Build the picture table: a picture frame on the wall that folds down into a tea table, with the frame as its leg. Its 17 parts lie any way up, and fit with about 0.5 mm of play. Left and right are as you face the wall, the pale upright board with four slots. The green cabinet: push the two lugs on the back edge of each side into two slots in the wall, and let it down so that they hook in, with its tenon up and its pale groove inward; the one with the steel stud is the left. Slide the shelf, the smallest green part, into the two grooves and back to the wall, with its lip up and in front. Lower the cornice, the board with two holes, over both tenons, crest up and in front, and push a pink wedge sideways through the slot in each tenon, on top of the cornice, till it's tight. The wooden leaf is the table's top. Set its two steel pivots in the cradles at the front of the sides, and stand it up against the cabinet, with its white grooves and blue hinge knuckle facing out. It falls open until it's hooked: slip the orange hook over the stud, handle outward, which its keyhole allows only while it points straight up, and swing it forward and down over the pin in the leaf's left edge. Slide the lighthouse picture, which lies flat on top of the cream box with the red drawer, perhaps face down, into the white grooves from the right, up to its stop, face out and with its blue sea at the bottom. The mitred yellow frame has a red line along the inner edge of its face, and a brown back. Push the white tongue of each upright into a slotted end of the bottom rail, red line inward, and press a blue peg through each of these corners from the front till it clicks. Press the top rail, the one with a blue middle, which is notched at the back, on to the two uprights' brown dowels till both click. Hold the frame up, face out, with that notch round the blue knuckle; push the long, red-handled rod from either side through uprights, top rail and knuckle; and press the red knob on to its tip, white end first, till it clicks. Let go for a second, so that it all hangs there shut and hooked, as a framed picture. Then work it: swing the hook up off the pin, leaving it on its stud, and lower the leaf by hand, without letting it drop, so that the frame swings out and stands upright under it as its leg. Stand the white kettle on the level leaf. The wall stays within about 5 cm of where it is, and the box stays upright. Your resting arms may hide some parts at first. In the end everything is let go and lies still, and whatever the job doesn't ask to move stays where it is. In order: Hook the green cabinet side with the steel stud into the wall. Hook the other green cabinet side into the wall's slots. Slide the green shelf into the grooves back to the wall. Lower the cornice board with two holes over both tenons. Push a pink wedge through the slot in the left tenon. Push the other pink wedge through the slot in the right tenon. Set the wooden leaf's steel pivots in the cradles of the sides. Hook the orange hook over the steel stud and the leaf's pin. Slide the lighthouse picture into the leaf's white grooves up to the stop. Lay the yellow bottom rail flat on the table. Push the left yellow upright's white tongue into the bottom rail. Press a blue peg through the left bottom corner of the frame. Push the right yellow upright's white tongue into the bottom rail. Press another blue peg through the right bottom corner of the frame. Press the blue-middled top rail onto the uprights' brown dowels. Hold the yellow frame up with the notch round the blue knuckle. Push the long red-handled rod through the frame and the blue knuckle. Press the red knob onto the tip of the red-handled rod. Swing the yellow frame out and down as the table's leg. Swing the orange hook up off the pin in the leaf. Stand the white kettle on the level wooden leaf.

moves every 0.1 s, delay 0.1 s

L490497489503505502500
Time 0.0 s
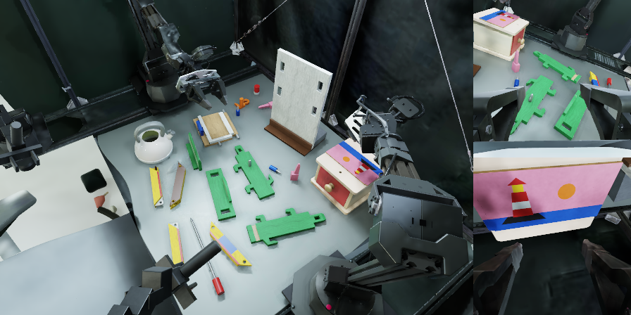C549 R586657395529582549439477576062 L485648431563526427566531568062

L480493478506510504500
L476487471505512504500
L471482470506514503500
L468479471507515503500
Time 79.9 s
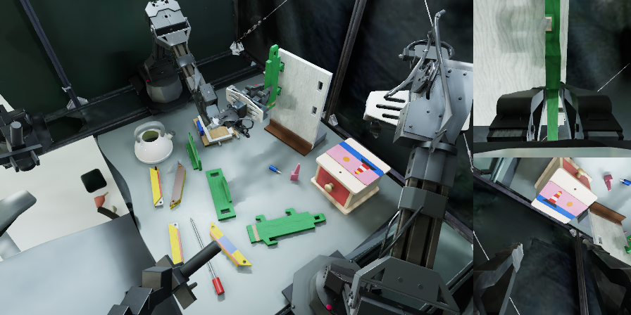C549 R575607358518587545405504531061 L523644449570502572572500430011

R501509511497499502500 L501499504
R500508511498499502500 L501499504
R500508510498499503500 L502499506
R500509510497499503500 L504499508
R500509510497499503500 L506499509
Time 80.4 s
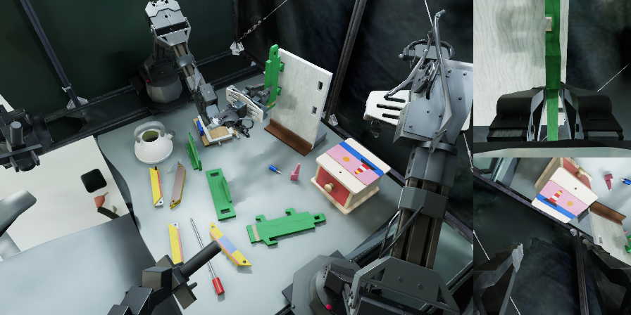C549 R575607358518587546405503531061 L523644449570502571571500430011

R500509510497499502500 L507500511
R501509510497499502500 L508500512
R501509510497499502500 L508500513
R500509510497499502500 L508501512
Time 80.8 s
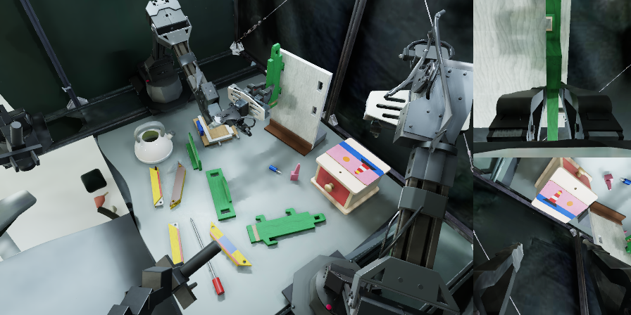C549 R575607358518587546405504531061 L526644451570501571571499430012

R500509510497499502500 L506501510
R500509510497499502500 L504501508
R500509510497499503500 L502502507
R499509510497498503500 L502501506
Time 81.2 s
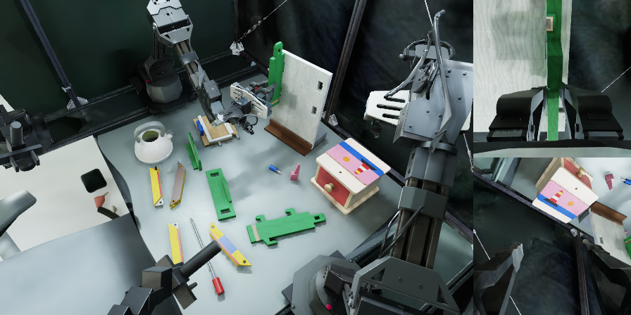C549 R575607358519587545405504531061 L526644452570501571571499430012

R500509510497499503500 L503501506
R500509510497499502500 L502501506
R500509510497499502500 L502501506
R501509510497499502500 L502501506
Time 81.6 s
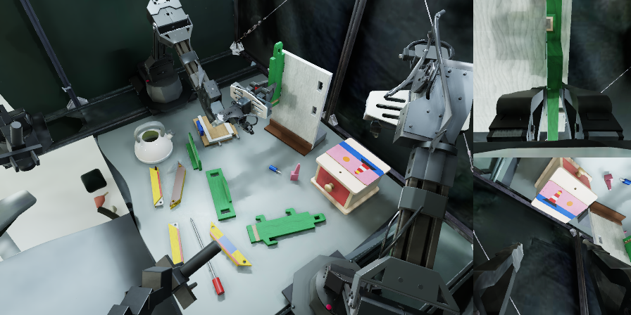C549 R575607358518587545405504531061 L526644452570501571571499430012

R500509510497499502500 L503501506
R500509510497499503500 L502501506
R500509510497498503500 L502501506
R500508510497499503500 L502502506
R500509510497499502500 L502501506
R501509510497499502500 L502501506
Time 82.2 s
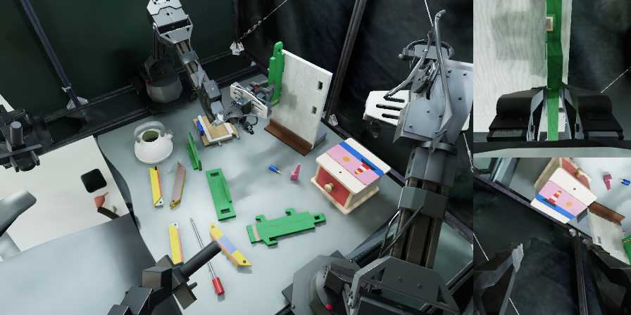C549 R575607358518587545405504531061 L526644452570501571571499430012

R502508510497499502500 L503501506
R501508510497499502500 L503501506
R501508510497499502500 L502503504500497501490
R501509510497499502500 L501505503500496501490
R501508510498499502500 L501507502500496501490
R501508510497499503500 L500510500500496500490
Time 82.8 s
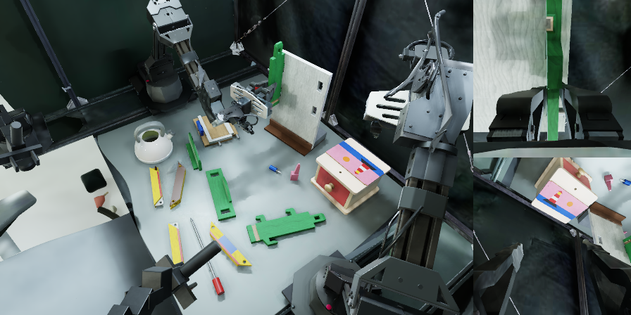C549 R575607358518587545405504531061 L527644452570502572572499430012

R501509510497499503500 L500513500501497500490
R501509510497499502500 L500514500
R501509510497499502500 L499517500
R501508510497499502500 L499518500
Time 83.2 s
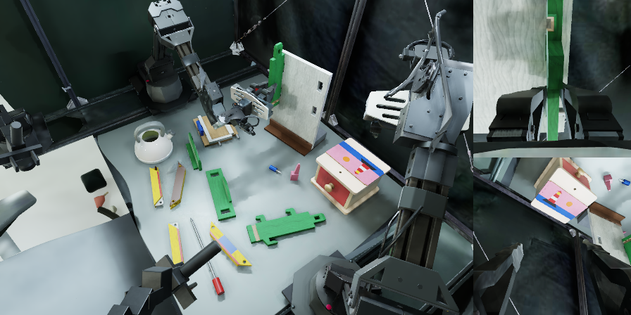C549 R575607358518587545405504531061 L527645452568501573573498432012

R501509510497500502500 L500517500
R501508510497499502500 L499514500
R500508510498499502500 L499512500
R500508511498499503500 L499512500
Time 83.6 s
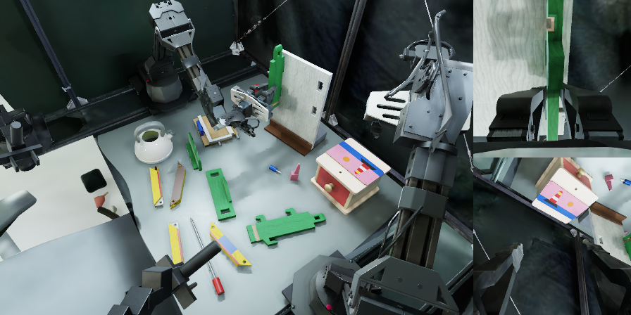C549 R575607358518587545405504531061 L527646452568501573573498432012

R500508511498499503500 L499511500
R500508510497499502500 L499511500
R500508510497499502500 L500512501
R501509510497499502500 L499512500
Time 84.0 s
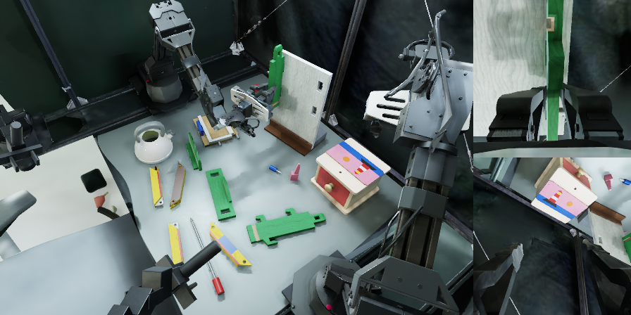C549 R575607358518587545405504531061 L527646452568501573573498432012

R500509510497499502500 L499511500
R499509510497499503500 L500512501
R499509510497499503500 L499512500
R500509510497499503500 L499511500
R500508511497499503500 L499512500
R500509510497499502500 L499512500
R500508510497499502500 L499511500
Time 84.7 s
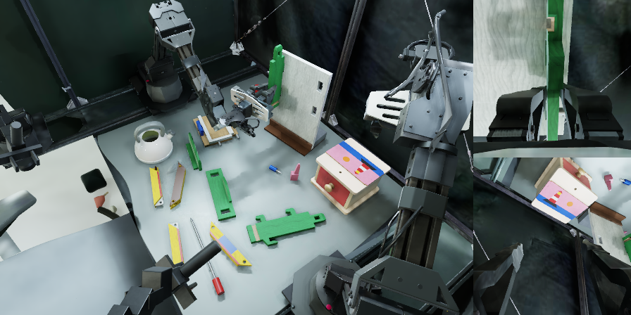C549 R575607358518587545405504531061 L527646452568501573573498432012

R500508510497499502500 L499512500
R499509511497498503500 L499512500
R499508511498498503500 L499512500
R499509510497499503500 L499512500
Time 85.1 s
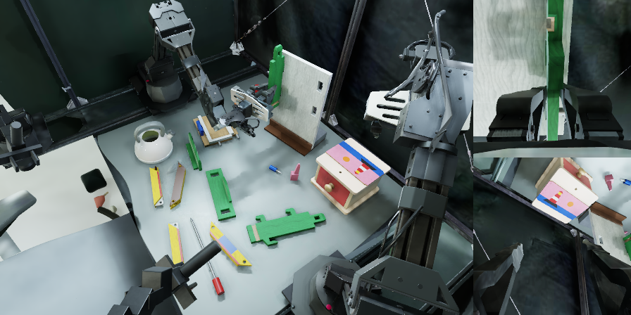C549 R575607358518587545405503531061 L527646452568501573573498432012

R500508511498499502500 L499512500
R501508510497499502500 L500508500
R501508510497499502500 L500506500
R500508510497499502500 L500506500
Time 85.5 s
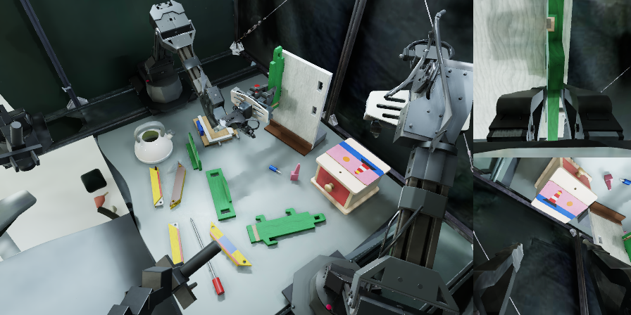C549 R575607358518587545405504531061 L527647452568501573573498432012

R501508510497499502500 L500506500
R500508510497499502500 L500506500
R500509510497499502500 L500506500
R500508510497499502500 L500506500
R499509510497499503500 L499506500
R499508510498498503500 L500506500
R499509510498498503500 L500507500
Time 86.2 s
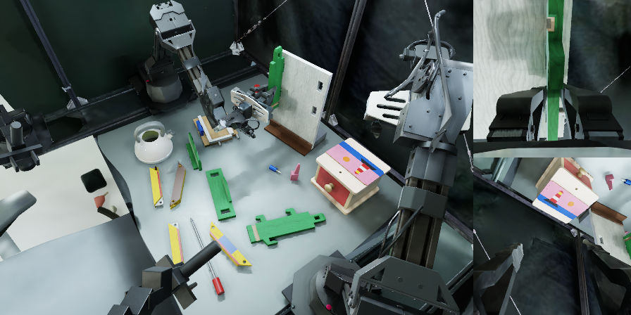C549 R575607358518587545405504531061 L527647452568501573573498432012

R500508510498499502500 L499507500
R501509510497499502500 L499506500
R501509509497499502500 L500506500
R501509510497499502500 L500506500
R500509510497499502500 L500506500
R501509509497499502500 L500503500
R500509510497499503500 L500500500500500500490
R500509510497499503500 L500500500500500500523
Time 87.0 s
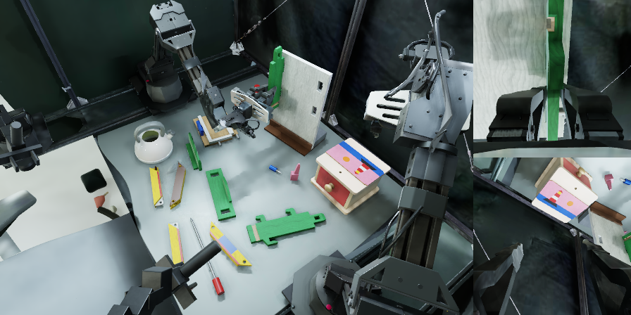C549 R575607358518587546405504531061 L527647452568501573573498432012

R500509510497499502500 L501501500500500500523
R500509510497499502500 L501500499501501500518
R501508509497499502500 L499499493
R500509510497499503500 L498499491501503500500
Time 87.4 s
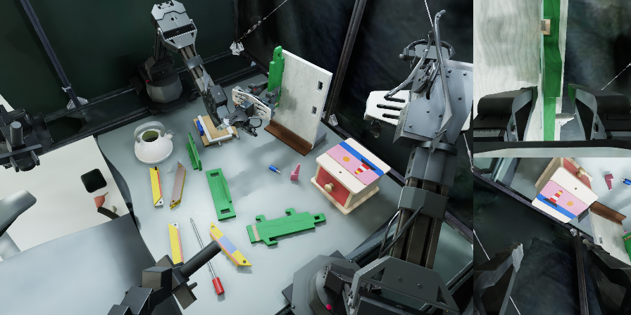C549 R575607358518587546405504531061 L527648455565501576576498435034

R499509510497499503500 L498499490501503500500
R500509510497499502500 L497499489501504500500
R500508510497499502500 L498499489501504500500
R500509510497499503500 L498499489501504500500
R499509510497499503500 L498499489501504500500
R500509510497499503500 L498499489501504500500
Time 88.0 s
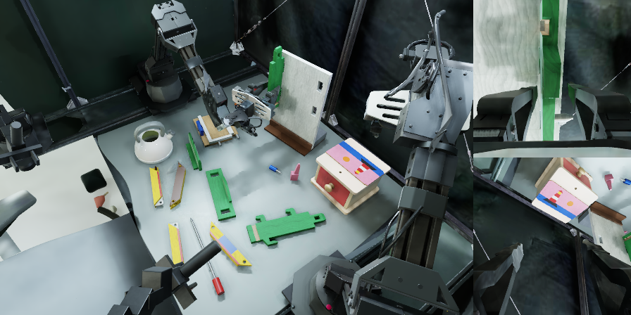C549 R575607358518587546405504531061 L527648455565501576576497435034

R500509510497499502500 L498499489501504501500
R500509510497499502500 L498499489501504501500
R500509510497499502500 L491499481501504500500
R500509510497499503500 L485499474501505500500
R500509510497499503500 L485499472501506500500
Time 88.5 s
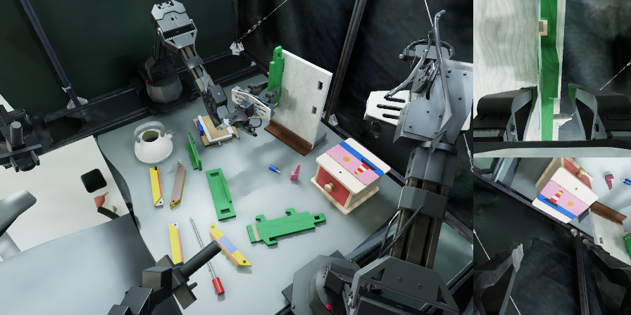C549 R575607358518587545405504531061 L526648454565502576576498435034

R500509510497499503500 L486498471501506500500
R500508510497499502500 L487499474501505500500
R500509510497499502500 L488499475501505500500
R500508510498499502500 L488499476502505500500
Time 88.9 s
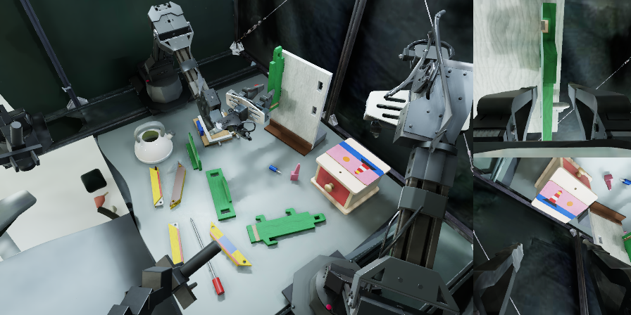C549 R575607358518587545405504531061 L522648449566501575575497434034

R500509510497499503500 L490499478501505501500
R500509510497499503500 L492499481501505501500
R500509510497499503500 L495499483501505501500
R500509510497499502500 L498499487501504500500
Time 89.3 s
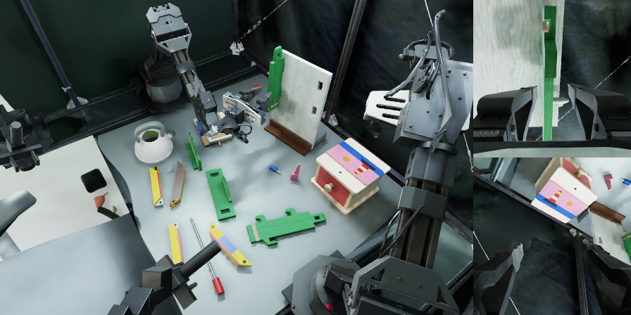C549 R575607358518587546405504531061 L520648447567502575575497433034

R500509510497499502500 L499499491501503500500
R501508510497499502500 L501498493501502500500
R500509510497499503500 L502498494
R499509510497499503500 L501498493
